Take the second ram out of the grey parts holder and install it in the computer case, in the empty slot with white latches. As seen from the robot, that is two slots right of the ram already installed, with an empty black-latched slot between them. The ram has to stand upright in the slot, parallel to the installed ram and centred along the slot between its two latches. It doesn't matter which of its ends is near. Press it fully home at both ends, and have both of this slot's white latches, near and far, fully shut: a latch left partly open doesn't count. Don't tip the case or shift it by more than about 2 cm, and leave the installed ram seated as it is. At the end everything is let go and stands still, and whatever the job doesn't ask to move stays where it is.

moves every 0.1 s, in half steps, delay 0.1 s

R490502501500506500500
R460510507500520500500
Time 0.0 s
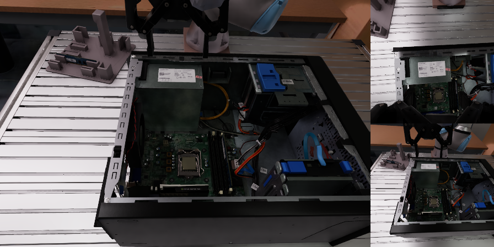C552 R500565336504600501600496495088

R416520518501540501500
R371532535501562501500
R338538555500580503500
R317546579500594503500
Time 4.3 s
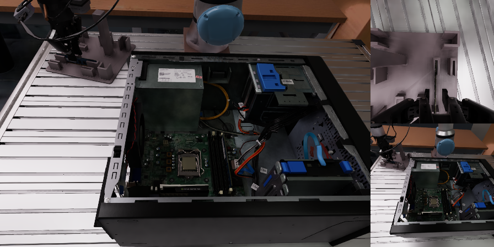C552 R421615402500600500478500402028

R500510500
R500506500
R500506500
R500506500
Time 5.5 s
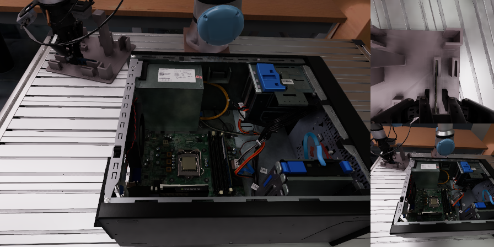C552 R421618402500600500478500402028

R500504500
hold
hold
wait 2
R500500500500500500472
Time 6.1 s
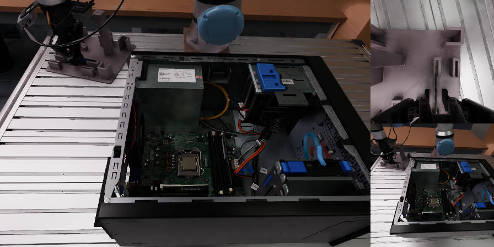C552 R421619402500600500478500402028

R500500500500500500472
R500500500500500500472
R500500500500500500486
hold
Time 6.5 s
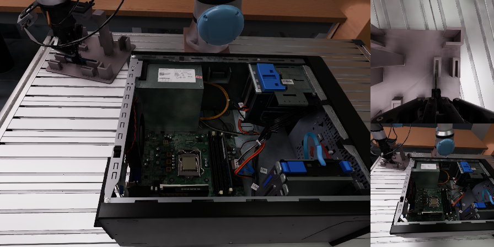C552 R421619402500600500478500402003

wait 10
R500492500
R500484500
R500474500
R497472500
R497470500
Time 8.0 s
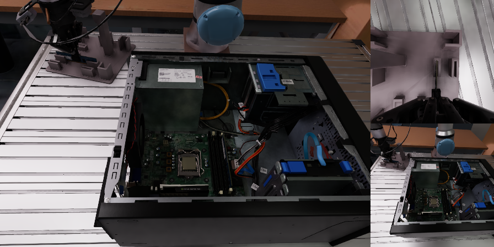C552 R422615402501600500478500402003

R497470500
R499468499
R499470499
R499480499
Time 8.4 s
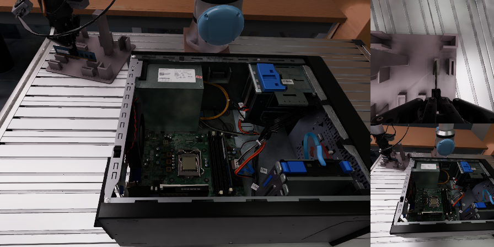C552 R422610402501600500478500402003

R500490500
hold
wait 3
R499484496
R500444489500494500498
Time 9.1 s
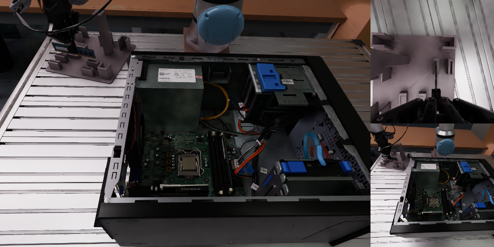C552 R422609402501600500478500402003

R505390479500488500498
R518346472501482501498
R534332469501480501498
R542346475501482501498
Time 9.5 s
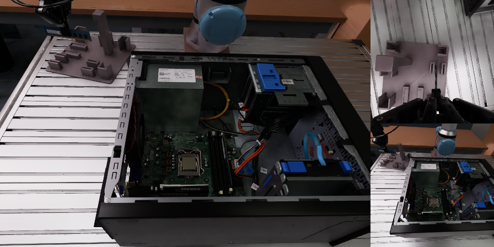C552 R425586397500600500487500401003

R536392483500488500498
R519448494
R506488497
hold
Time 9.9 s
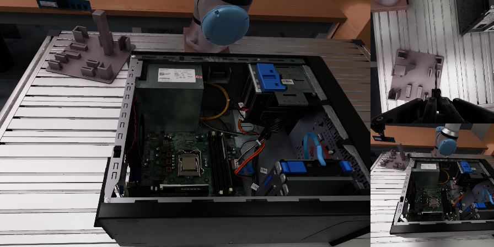C552 R429572395501600500492500400003

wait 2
R502500490500496500498
R508498468500486500498
R522496436500472500498
R538496402500456500498
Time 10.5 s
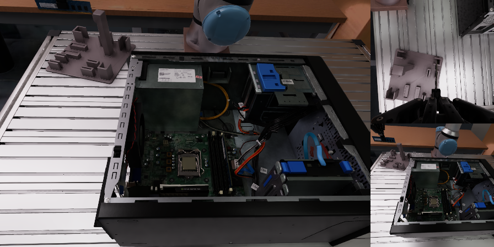C552 R431572390500600500499500400003

R556496375500444500498
R576494353500432500498
R600492340500424500498
R624492336500418500498
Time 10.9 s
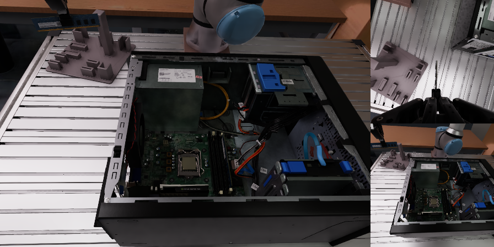C552 R443571366500600500538500408003

R645494339500414500498
R664494348500412500498
R679494361500412500498
R689494380500416500498
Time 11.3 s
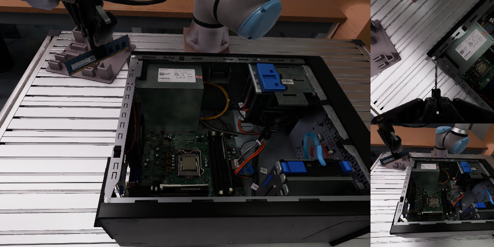C552 R472570338500600500581500441003

R689494401500420500498
R681496422500426500498
R665496443500434500498
R640498460501446501498
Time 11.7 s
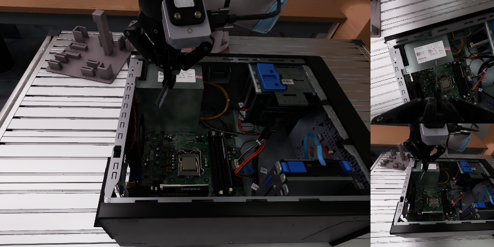C552 R501569323500600500598500479003

R606496476501460501498
R567498487501474501498
R527500494501488499498
R506500497
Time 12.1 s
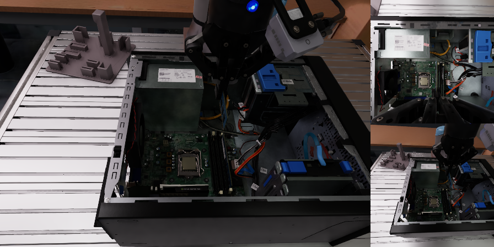C552 R519569319500600500600500504003

hold
hold
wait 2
R500518494
R503564483
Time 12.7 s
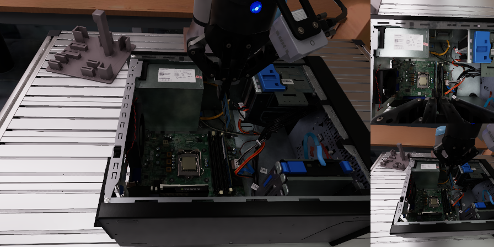C552 R519569319500600501600500504003

R511622474
R518664475
R525674485
R526654498
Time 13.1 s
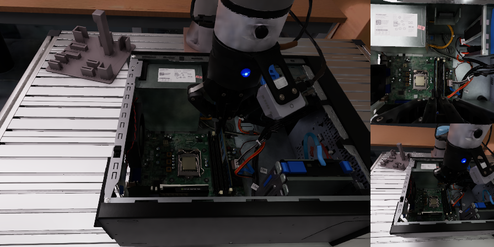C552 R521594314500600501600500504003

R521606502
R511550503
R504512502
hold
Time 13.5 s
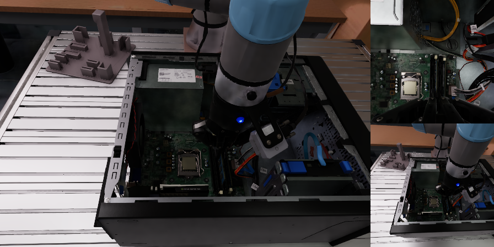C552 R524607315500600501600500504003

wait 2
R501508504
R501512504
R501514504
R500514503
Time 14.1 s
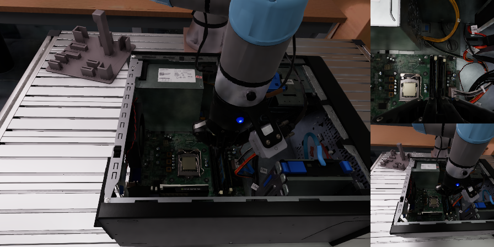C552 R524608315500600501600500504003

R501514501
R500516500
R500510500
R500510500
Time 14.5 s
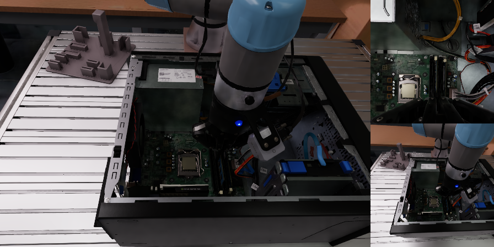C552 R524611316500600501600500504003

R500510500
R500512500
R500510500
R500508500
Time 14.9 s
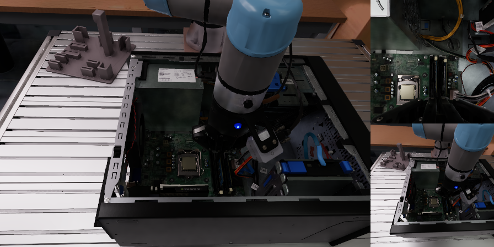C552 R524612316500600501600500504003

R500506500
R500506500
R500506500
R500506500503502500498
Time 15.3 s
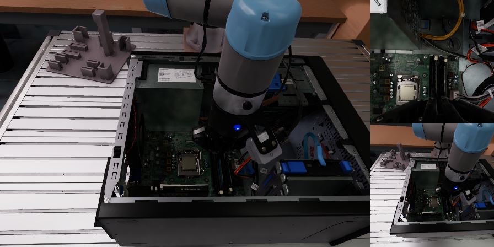C552 R524613316500600501600500504003

R500506500
R500504500506500500498
hold
R500502497
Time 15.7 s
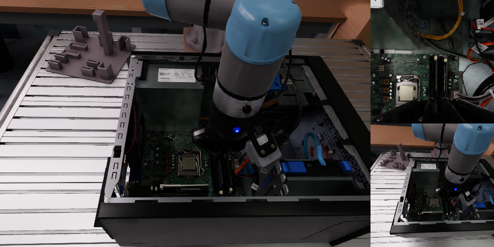C552 R524613315500600503600500503003

R500502497
R500502494
R500502494
R500502494
